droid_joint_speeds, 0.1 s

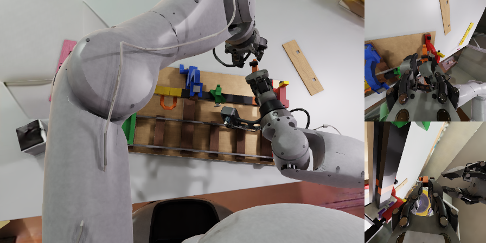R joints -38 -46 0 -114 -122 -19 66, 454 -112 149, 90 9 -43, 35 47 81, 13. L joints -9 -87 26 -54 -64 19 -44, 492 -91 183, -1 -52 -86, -8 -85 52, 31. Camera 155 195 868, 23 -14 -96, -3 -99 14

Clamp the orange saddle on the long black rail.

[-0.06, 0.12, 0.07, -0.16, 0.19, 0.24, -0.02, 1.00, -0.24, 0.11, 0.17, -0.14, 0.60, -0.97, -0.28, 0.78]
